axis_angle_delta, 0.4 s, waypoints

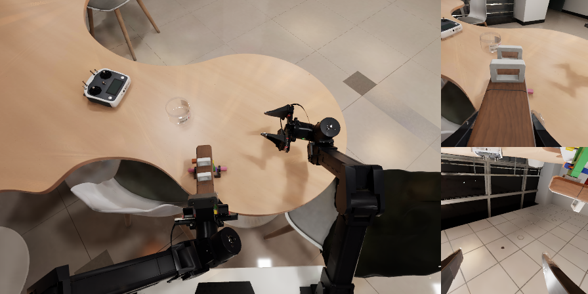R 504 -157 186, 23 97 6, -97 23 -1, 83. L 268 48 164, 94 5 -35, 6 -100 1, 52. Camera 48 6 877, 48 -1 -88, -3 -100 -1

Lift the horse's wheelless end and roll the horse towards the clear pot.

right position: -0.1 -0.1 0.0; rotation: 0.81 0.41 0.43 0.6; gripper: 8.4
left position: 0.1 0.1 0.3; rotation: -0.47 -0.68 0.56 0.5; gripper: 4.8
